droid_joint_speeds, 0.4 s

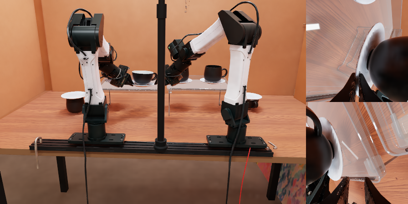R joints 37 89 57 -13 -16 76, 313 36 167, 39 62 -68, -38 -56 -74, 18. L joints 3 75 42 -14 36 -56, 336 167 165, 58 -57 -59, 41 -43 81, 6. Camera -806 8 443, 95 5 -31, 5 -100 0

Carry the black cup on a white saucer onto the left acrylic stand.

[-0.01, 0.00, 0.02, -0.03, -0.01, -0.02, 0.81, -0.61, -0.02, -0.09, 0.38, -0.98, -0.88, 0.97]
